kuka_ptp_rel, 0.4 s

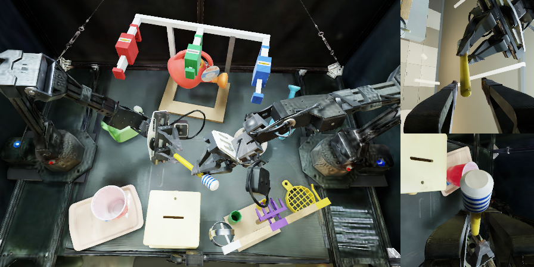R joints 13 -9 10 15 36 -96, -144 -2 309, -35 72 -60, -6 62 78, 12. L joints 11 12 43 -133 93 31, -90 50 275, -64 -64 43, 63 -10 77, 27. Camera -317 -1 840, 45 -1 -89, 2 -100 2

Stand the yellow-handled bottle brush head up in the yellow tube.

R: PTP_REL {A1 -0.62, A2 -1.00, A3 1.18, A4 2.59, A5 1.53, A6 -1.06}
R: GRIP(0.0)
L: PTP_REL {A1 6.57, A2 0.92, A3 4.21, A4 5.87, A5 5.79, A6 2.05}
L: GRIP(27.5)
